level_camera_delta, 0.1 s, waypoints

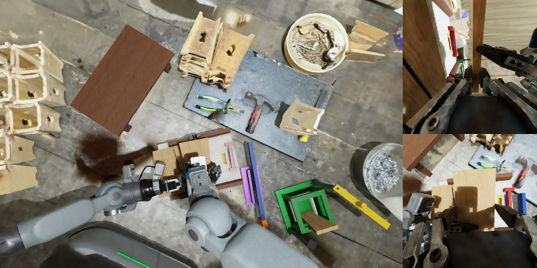R -10 801 -29, -8 93 37, 98 0 21, 85. L -7 807 -74, 98 0 19, 1 -100 -3, 12. Camera 1003, 0 100 9, 100 0 0

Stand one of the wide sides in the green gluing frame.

R501501500500500500514 L500500500500500500488
